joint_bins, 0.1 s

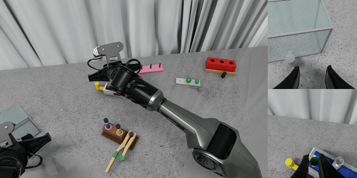R joints 43 127 -127 -34 51 43, 491 65 155, 81 16 -57, 20 -98 1, 10. L joints -3 55 -39 24 36 -42, 271 345 110, 71 27 -65, 39 -92 6, 33. Camera 8 50 657, 60 -8 -80, -14 -99 0

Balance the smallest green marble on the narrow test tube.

128 128 127 128 128 128 12 129 125 131 132 128 123 87
